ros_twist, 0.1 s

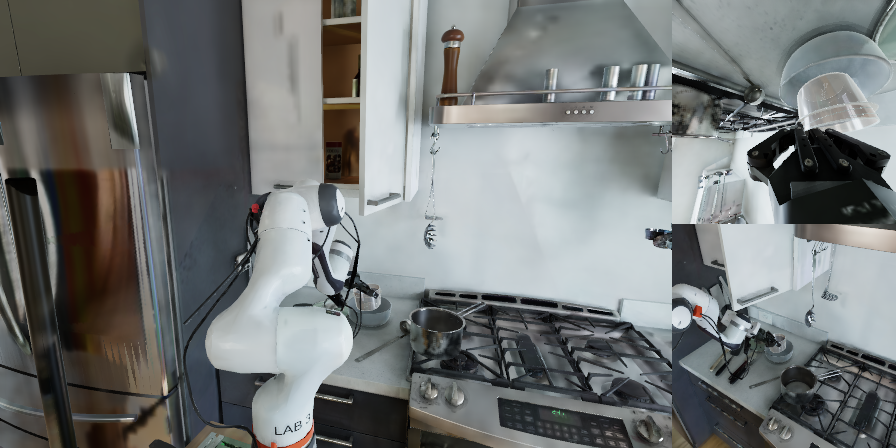R 764 29 127, 54 -58 -62, 72 69 -1, 8. Camera -510 -303 713, 91 35 -23, 36 -93 0

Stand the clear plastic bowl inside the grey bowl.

twist: {linear: {x: 0.000, y: -0.004, z: -0.035}, angular: {x: 0.00, y: 0.00, z: 0.00}}
gripper: {position: 0.000}
